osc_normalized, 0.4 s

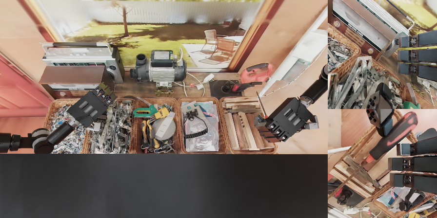R 291 -503 172, 38 -7 -92, 9 -99 11, 17, tips -113 -65 131, -103 -103 121, -66 -105 119, -46 -126 115. L 410 286 173, 49 25 -83, 87 -15 46, 46, tips -113 64 132, -111 115 132, -88 136 133, -65 155 125. Base. Head 0 63. Camera 42 0 864, 45 -1 -89, 0 -100 1

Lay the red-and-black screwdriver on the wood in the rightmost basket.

[0.003, 0.001, -0.026, 0.000, 0.000, 0.000, 0.72, 0.000, 0.000, 0.000, 0.000, 0.000, 0.000, 0.000, 0.000, 0.000, 0.000, 0.000, 0.000, 0.000, 0.000, 0.000, 0.000, 0.000, 0.000, 0.20, 0.000, 0.000, 0.000, 0.000, 0.000, 0.000, 0.000, 0.000, 0.000, 0.000, 0.000, 0.000, 0.000, 0.000, 0.000, 0.000, 0.000]
